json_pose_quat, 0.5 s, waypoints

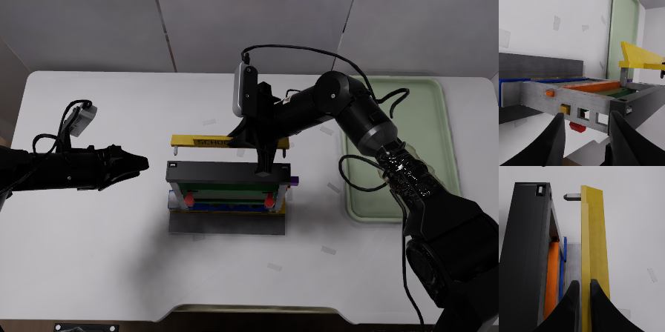R 355 29 247, 1 71 -70, 100 0 1, 6. L 307 200 222, 28 -76 -59, 7 -60 80, 31. Camera 32 2 929, 37 0 -93, 2 -100 1
{"right": {"position": [0.355, 0.029, 0.247], "rotation": [0.269, -0.650, -0.655, -0.278], "gripper": 0.006}, "left": {"position": [0.307, 0.200, 0.222], "rotation": [0.439, 0.887, 0.094, 0.112], "gripper": 0.031}}

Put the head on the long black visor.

{"right": {"position": [0.347, 0.029, 0.246], "rotation": [0.267, -0.650, -0.654, -0.281], "gripper": 0.000}, "left": {"position": [0.308, 0.202, 0.220], "rotation": [0.437, 0.887, 0.098, 0.111], "gripper": 0.030}}
